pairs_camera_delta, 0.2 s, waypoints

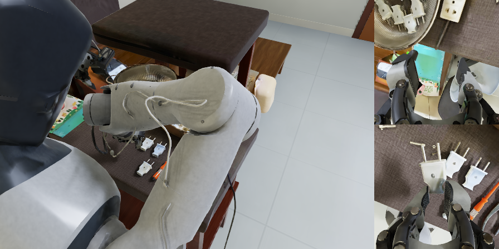R -173 51 859, 4 35 94, 100 -2 -4, 22. L -321 -158 951, 33 55 77, -32 83 -46, 53. Camera 714, 0 -71 -71

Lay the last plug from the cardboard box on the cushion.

R: position x=-21 y=+12 z=-1 rotation rx=-2.0 ry=+3.2 rz=+8.8 grip=-11 | L: position x=+0 y=+0 z=+0 rotation rx=+0.1 ry=+0.1 rz=+0.1 grip=+1
